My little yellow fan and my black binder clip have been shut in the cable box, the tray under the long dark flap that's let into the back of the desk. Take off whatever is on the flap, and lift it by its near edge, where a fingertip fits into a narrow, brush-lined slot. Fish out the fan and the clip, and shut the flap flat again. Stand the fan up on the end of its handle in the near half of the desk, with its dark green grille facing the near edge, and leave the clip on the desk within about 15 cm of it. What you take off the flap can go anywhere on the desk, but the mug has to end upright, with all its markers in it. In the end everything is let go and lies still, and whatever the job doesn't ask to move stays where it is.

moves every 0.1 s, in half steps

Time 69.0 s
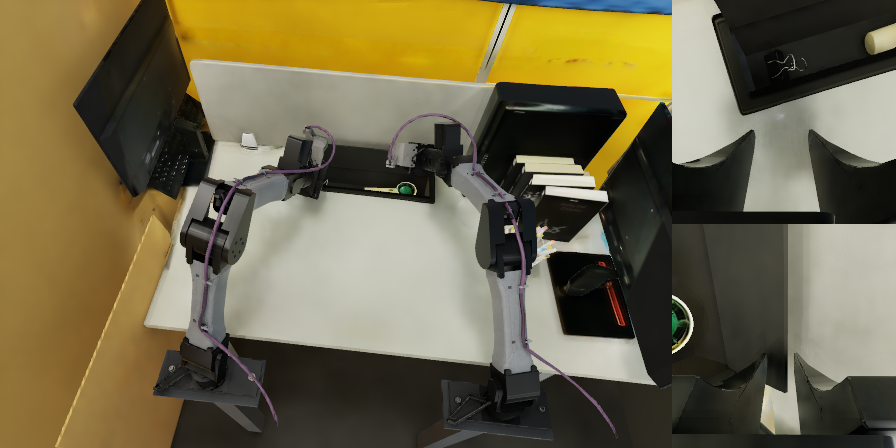C557 R564721455467562572508426567024 L487727429528568567592500461048

R504508498
R504506498
R504506498
R504506498
R502506499
R502506499
R504506498
R504506498
R502506499
R502506499
R501498493498504501540 L502502504498496501492
R500490487497506504540 L504504509496494502492
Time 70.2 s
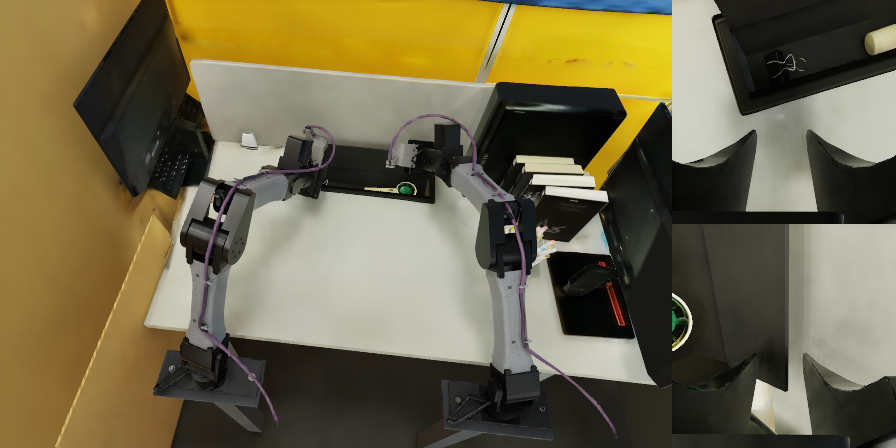C557 R564722455468562572508426567040 L487726430528568567592500461045

R493474472494514512536 L514508520492488502495
R483442464497520521513 L520512528490484503500
R476422465499530531507 L525514534488480503500
R469402473505536538500 L524514535488476503500
